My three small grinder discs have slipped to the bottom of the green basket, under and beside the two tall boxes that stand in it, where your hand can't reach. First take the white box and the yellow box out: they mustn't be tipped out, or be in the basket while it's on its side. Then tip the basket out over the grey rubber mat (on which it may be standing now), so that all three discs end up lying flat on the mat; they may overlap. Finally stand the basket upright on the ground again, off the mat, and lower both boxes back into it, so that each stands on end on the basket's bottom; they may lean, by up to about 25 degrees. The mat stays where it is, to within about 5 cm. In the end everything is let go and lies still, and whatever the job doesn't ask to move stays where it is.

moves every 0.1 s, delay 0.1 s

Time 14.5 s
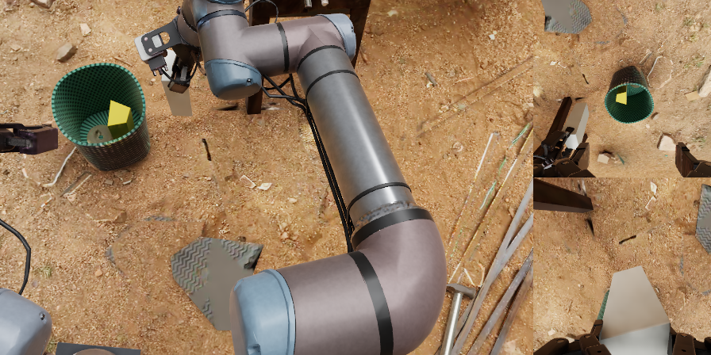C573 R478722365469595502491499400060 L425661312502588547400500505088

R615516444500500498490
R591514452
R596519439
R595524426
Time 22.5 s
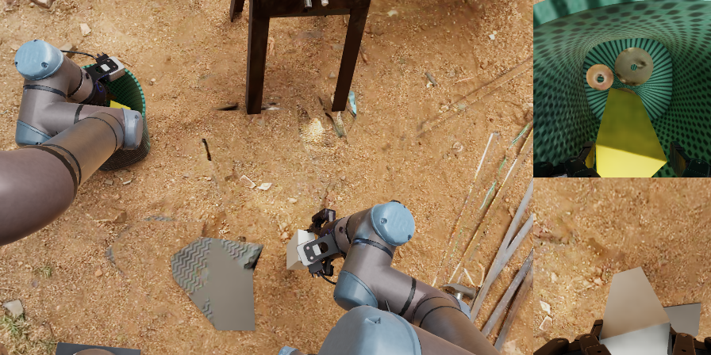C573 R542776290465594499492496400060 L430781368526596508473499596078

R499525499 L500502499500500500460
R500525499 L500497499500500500460
R500520499 L500496499500500500460
R500516499 L500494498
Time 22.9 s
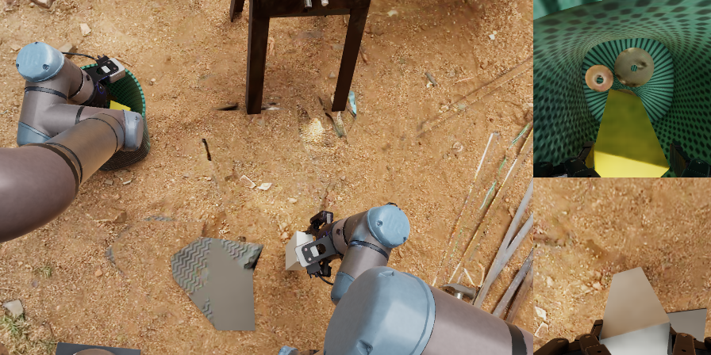C573 R542783290465594499492496400060 L430782368526596508473499596067

R500512499 L500492499500500501460
R500507499500500500521 L501487498500500501460
R500504499500500500521 L501482499500500501460
R500502499500500500521 L502479499500500500460
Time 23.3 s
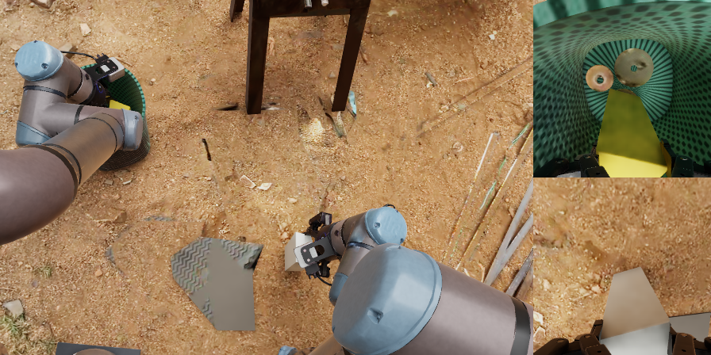C573 R542785290465594499492496400060 L429780368525596509473499596060

R500501500500500500521 L502477499
R500494500500500500521 L502476499
R500489499500500500507 L502474500
R500483499 L502473500
